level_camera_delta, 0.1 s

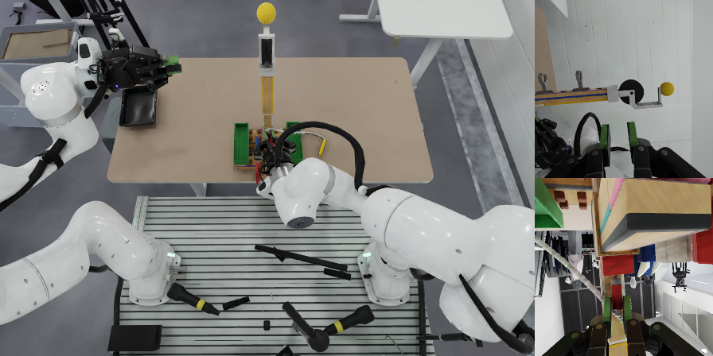R -1 850 528, -22 32 92, -97 -1 -23, 12. L -232 590 574, 98 -2 19, -1 -100 -1, 20. Camera 1043, -1 91 41, 100 1 0

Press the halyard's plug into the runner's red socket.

R499508500500500500488 L500500500500500500499
